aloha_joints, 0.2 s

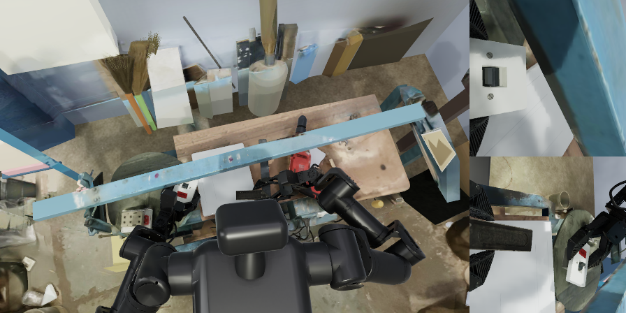R joints 10 -49 16 -133 -9 25 62, 257 -63 90, -6 81 -59, 100 7 0, 38. L joints 47 32 7 -146 26 37 2, 324 205 50, 76 -29 -59, -36 -93 -1, 84. Camera 5 30 1287, 33 -2 -95, -8 -100 -1
[0.824, 0.560, 0.124, -2.553, 0.446, 0.651, 0.038, 0.89, 0.171, -0.860, 0.272, -2.317, -0.158, 0.432, 1.085, 0.41]

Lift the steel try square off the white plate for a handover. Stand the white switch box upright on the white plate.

[0.615, 0.484, -0.122, -2.565, 0.399, 0.810, 0.210, 0.75, 0.171, -0.860, 0.272, -2.317, -0.158, 0.432, 1.085, 0.24]
